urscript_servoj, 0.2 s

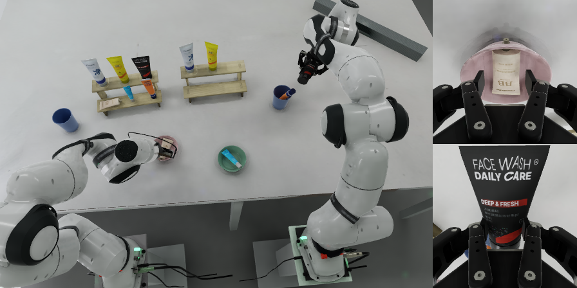R joints 0 30 -11 -81 18 103 18, 679 -436 121, -6 22 -97, -52 -84 -15, 45. L joints -39 -20 17 -167 42 173 142, 389 214 41, 42 -16 -89, 36 93 1, 55. Camera -150 1 1143, 45 -1 -89, -7 -100 -2
servoj([0.0003, 0.5190, -0.1834, -1.4070, 0.3064, 1.8056, 0.3070]) # right
rq_move(125) # right
servoj([-0.6774, -0.3561, 0.2937, -2.9142, 0.7327, 3.0137, 2.4857]) # left
rq_move(94) # left

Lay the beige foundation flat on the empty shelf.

servoj([0.0487, 0.3699, -0.1678, -1.6301, 0.3056, 2.0409, 0.2573]) # right
rq_move(240) # right
servoj([-0.6089, -0.2579, 0.2448, -2.8873, 0.7899, 3.0929, 2.4198]) # left
rq_move(96) # left
